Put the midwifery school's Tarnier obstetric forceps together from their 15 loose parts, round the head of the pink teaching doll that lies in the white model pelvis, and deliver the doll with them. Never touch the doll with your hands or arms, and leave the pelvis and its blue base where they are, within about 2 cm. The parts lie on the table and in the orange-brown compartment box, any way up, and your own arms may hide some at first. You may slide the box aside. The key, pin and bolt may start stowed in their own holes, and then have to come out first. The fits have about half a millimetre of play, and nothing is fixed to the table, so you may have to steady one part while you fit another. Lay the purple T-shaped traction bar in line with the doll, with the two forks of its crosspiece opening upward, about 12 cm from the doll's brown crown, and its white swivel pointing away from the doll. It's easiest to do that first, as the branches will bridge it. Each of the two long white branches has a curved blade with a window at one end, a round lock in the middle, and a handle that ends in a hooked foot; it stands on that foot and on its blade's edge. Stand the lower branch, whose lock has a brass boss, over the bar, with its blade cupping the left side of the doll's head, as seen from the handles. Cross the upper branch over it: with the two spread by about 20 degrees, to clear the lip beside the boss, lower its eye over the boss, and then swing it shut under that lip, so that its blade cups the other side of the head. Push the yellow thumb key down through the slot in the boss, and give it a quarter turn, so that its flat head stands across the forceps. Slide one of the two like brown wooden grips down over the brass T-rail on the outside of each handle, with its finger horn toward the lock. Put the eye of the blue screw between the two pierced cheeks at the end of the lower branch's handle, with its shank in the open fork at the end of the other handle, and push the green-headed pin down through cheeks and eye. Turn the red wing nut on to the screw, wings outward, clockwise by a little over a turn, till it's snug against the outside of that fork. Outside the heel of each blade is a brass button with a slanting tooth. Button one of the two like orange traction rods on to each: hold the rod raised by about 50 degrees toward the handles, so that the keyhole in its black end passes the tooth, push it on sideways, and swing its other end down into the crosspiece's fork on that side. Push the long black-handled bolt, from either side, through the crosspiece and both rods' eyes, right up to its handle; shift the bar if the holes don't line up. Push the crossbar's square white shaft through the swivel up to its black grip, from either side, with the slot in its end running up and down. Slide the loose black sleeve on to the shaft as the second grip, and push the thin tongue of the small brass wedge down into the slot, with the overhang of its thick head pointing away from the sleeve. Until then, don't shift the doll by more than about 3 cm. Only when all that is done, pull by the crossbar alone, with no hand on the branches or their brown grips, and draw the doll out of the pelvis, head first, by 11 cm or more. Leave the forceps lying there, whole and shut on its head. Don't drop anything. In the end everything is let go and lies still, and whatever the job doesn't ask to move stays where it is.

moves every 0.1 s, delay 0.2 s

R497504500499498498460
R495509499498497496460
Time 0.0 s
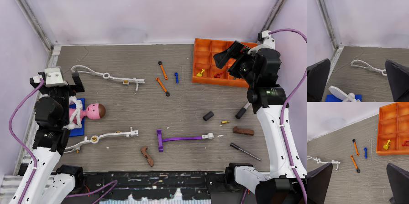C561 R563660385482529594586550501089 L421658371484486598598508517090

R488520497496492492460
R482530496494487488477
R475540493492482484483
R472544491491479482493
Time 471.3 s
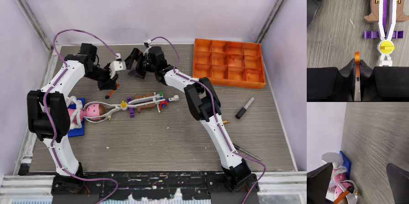C561 R461721421414528543540590520089 L459715386566573515521501402006

R500498500 L499517497500500505495
R500498500 L497513498500499505495
R500498500 L496510500500499505495
R500498500 L495506502500499505495
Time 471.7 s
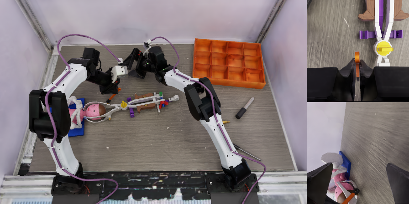C561 R461721421414528543540590520089 L460719384566574513520499402006

R500498500 L495505502500499504495
R500498500 L495505501500499504495
L496505501500499504495
L496505501500499504495
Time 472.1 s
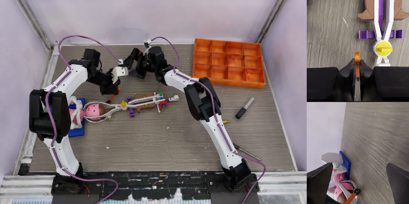C561 R461721421414528543540590520089 L460720384566574513520500402006

L497504501500499503495
L499503500
L499502500
hold
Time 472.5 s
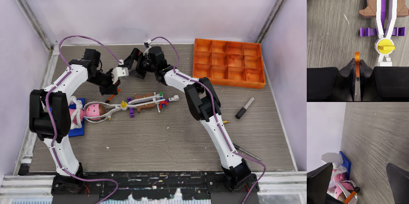C561 R461721421414528543540590520089 L459721384563576514520501402006

hold
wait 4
L502502498
L503502497
L502502497
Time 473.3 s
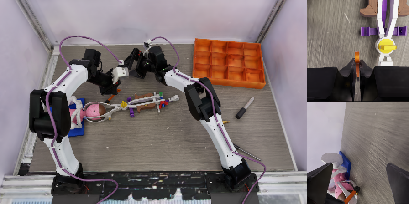C561 R461721421414528543540590520089 L459721384563577514521501402006

L502500498
L501498500
L501497500
L501497500
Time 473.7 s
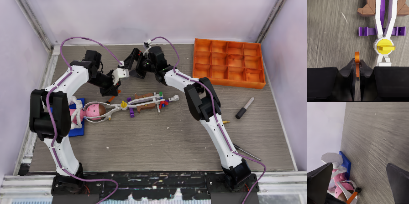C561 R461721421414528543540590520089 L459722384563577513521500402006

L501497500
L501497500
L501497500
L501497500
L501497500
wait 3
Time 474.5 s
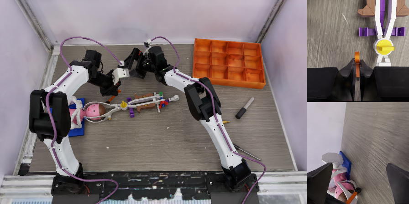C561 R461721421414528543540590520089 L460722384563577514521500402006

hold
hold
L500499500
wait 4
L500499499
L500499498
L500499497
L501499496
L500500495
L501502495
L500503496
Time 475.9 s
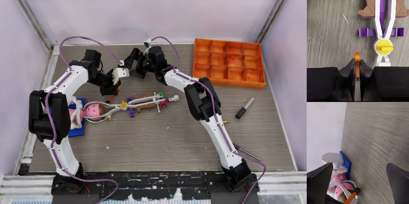C561 R461721421414528544540590520089 L460720384563576515521501402006

L500504497
L500504497
L500504497
L500504497
L500504497
L500503497
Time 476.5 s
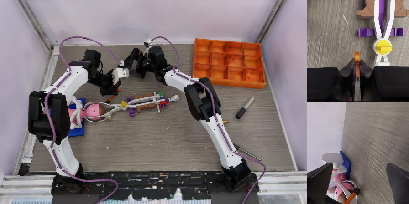C561 R461721421414528544540590520089 L460721383563576515521502402006

L500502497
L500501498
hold
hold
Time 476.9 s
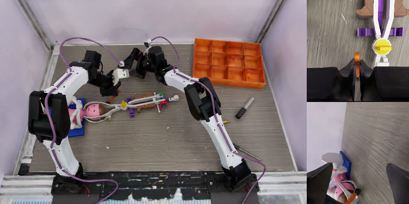C561 R461721421414528544540590520089 L460721383563577514521501402006

L501500498
L501500496
L501500495
L501500494
L501500496
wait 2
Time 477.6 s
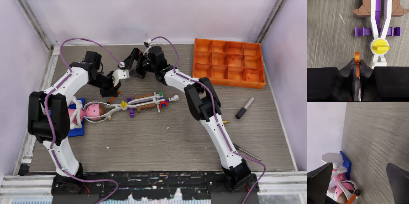C561 R461721421414528544540590520089 L460721381563577513521500402006

hold
L501499498
L501499496
L501499497
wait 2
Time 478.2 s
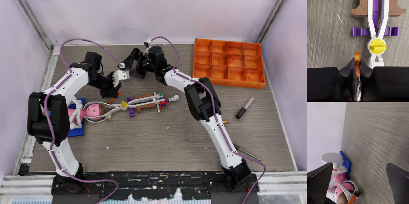C561 R461721421414528544540590520089 L460721381563577514521500402006

hold
R504501502502501498460
R509503505504502497460
R521505510508505492460
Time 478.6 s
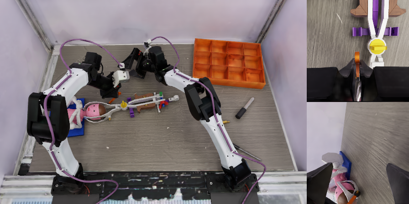C561 R461721421414528543540590520077 L460721381563577514521500402006

R532505515514507488476
R541504518518509484481
R550502524521510482492
R541500523517509486500
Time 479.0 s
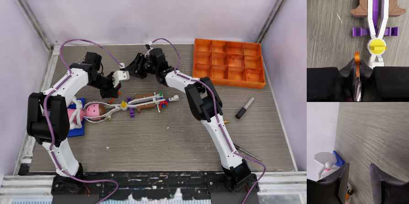C561 R466725420418533547548585524027 L460721380563577514521501402006

R542503522517508484500
R543507518516508483500
R536509512513506484500
R542507513513507483500
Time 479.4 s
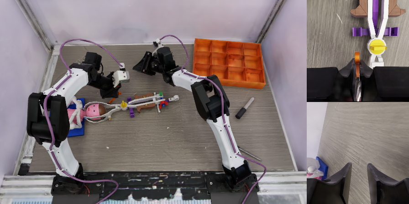C561 R478725425427536558561573531027 L460721380563577514521501402006

R546504515515507482500
R541504512513506484500
R545503512513507482500
R547504511513507481500
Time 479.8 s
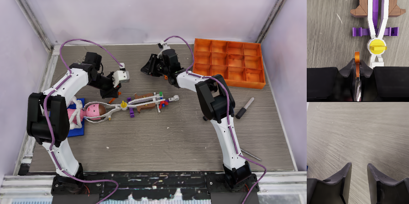C561 R488728425436540565573560534027 L460721380563577514521501402006

R542505508511506483500
R546505507510506481500
R549504507511506480500
R545505505509505481500
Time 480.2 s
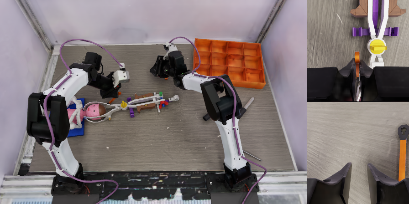C561 R499729426445543572582545536027 L460721380563577514521501402006

R547505503509505480500
R546504503508505481500
R545506501507505481500
R534504503506504486500
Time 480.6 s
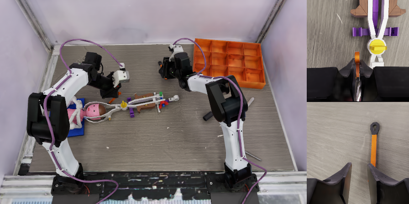C561 R510730425455546577589528535027 L460721380563577514521501402006

R530503504505504487500
R526503502504503488500
R526504500503503489500
R526503501503503490500
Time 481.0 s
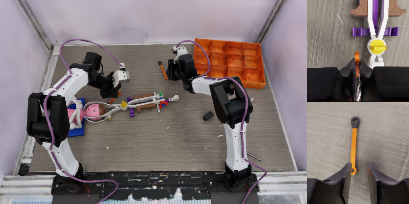C561 R518731424463548580593516534027 L460721380563577514521501402006

R524502502503503491500
R521503502503503492500
R519503502502503493500
R519503502502503493500
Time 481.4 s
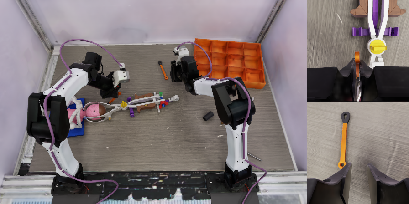C561 R522731423467548581594508533027 L460721380563577514521501402006

R519503502502503493500
R517502502501502494500
R514502503501502495500
R511502504501502497500
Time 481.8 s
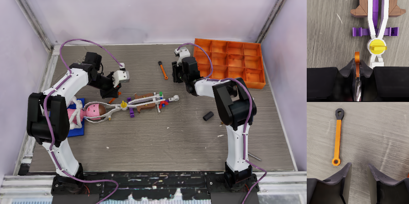C561 R524732422469549582594504533027 L460721380563577514521501402006

R510503503500502497500
R510503503500502498500
R510503503500502498500
R509503502
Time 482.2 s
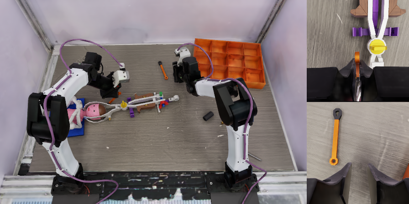C561 R525731422470549582594503533027 L460721380563577514521501402006

R506503501
R502503500
R500503499
R499503499
